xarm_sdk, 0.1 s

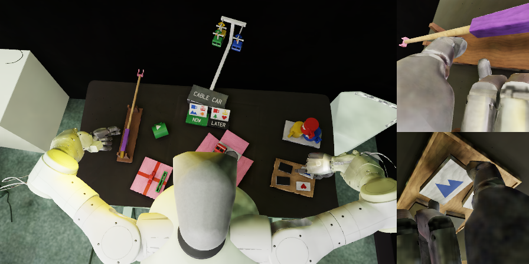R 298 -446 39, 1 0 -100, -39 -92 0, 55, tips -37 -64 203, -35 -129 203, -15 -76 100, 4 -80 92, 22 -87 79. L 453 394 62, 43 -87 -23, -8 22 -97, 26, tips -33 87 194, -32 120 193, -12 79 98, 5 80 91, 25 86 80. Camera 5 4 1310, 34 2 -94, 4 -100 -1
right.set_servo_cartesian([297.6, -446.1, 39.1, -179.9, -0.7, -22.8])
right.set_gripper_position(494)
right.move_thumb(-37.2, -64.2, 203.4)
right.move_index(-35.1, -128.8, 203.1)
right.move_middle(-15.5, -75.7, 99.6)
right.move_ring(3.7, -80.3, 92.4)
right.move_little(22.0, -87.3, 79.1)
left.set_servo_cartesian([452.8, 394.5, 61.9, -103.5, 1.3, -154.2])
left.set_gripper_position(233)
left.move_thumb(-33.5, 86.8, 194.0)
left.move_index(-31.9, 119.9, 193.3)
left.move_middle(-12.3, 79.2, 97.6)
left.move_ring(5.3, 80.2, 91.2)
left.move_little(24.5, 85.6, 80.3)

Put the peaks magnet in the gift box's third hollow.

right.set_servo_cartesian([298.6, -445.5, 48.1, -179.8, -0.7, -22.9])
right.set_gripper_position(114)
left.set_servo_cartesian([452.8, 394.5, 62.0, -103.5, 1.3, -154.2])
left.set_gripper_position(255)
left.move_thumb(-33.1, 87.4, 193.7)
left.move_index(-31.7, 119.3, 193.1)
